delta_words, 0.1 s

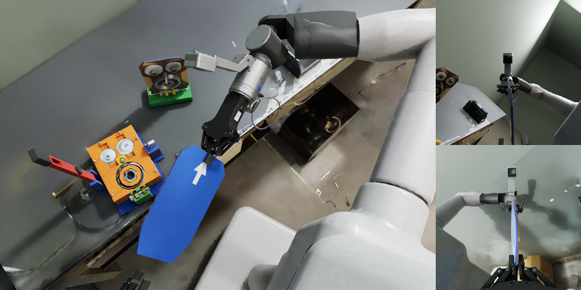R -22 631 184, -46 16 -87, -61 66 44, 4. L -142 672 -39, 46 -16 87, 61 -66 -44, 25. Camera 965, 0 95 32, 100 0 0

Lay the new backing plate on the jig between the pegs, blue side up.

R right 0 tipaway 0 close 4 L right 10 up 4 away 20 tipaway 0 open 1
